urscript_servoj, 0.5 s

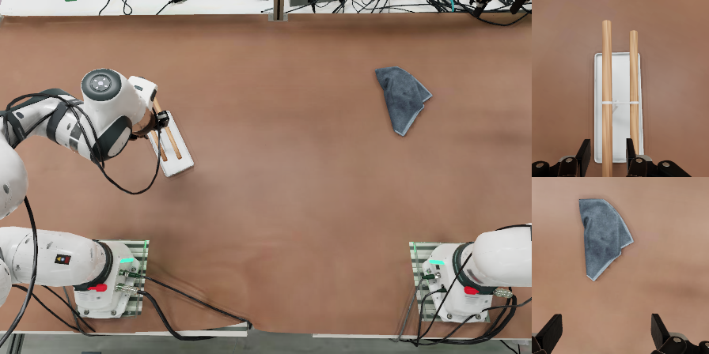R joints -2 8 4 -87 0 88 -4, 568 -511 419, -11 0 -99, 11 -99 -1, 89. L joints -5 -27 -23 -161 0 143 -54, 367 376 192, 22 11 -97, 44 -90 0, 39. Camera -54 27 1029, 32 2 -95, 1 -100 -1
servoj([-0.0319, 0.1321, 0.0629, -1.5223, 0.0011, 1.5347, -0.0779]) # right
rq_move(0) # right
servoj([-0.0864, -0.4640, -0.3936, -2.8084, 0.0002, 2.5018, -0.9364]) # left
rq_move(142) # left

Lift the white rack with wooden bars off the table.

servoj([-0.0511, -0.4620, -0.4260, -2.8291, 0.0359, 2.5461, -0.9892]) # left
rq_move(141) # left
